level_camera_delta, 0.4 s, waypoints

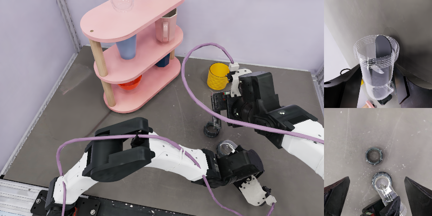R 202 576 402, -13 68 72, 98 -1 18, 89. L 259 711 318, 68 64 36, -52 76 -39, 49. Camera 749, -1 80 60, 100 1 0

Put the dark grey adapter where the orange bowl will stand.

R500500500 L441464503476472487459
